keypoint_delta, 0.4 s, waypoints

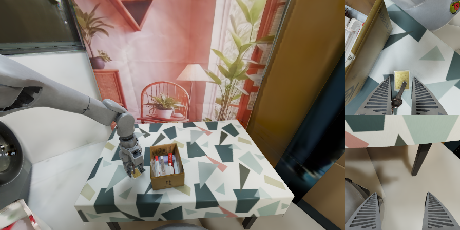R 385 843 197, 1 86 51, 100 -1 -1, 119. L -202 639 460, 0 100 0, -79 -1 -61, 54. Base. Camera 661, -1 53 85, 100 1 0

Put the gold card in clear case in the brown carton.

R500500500 L499503501497500496504500502 B500500500
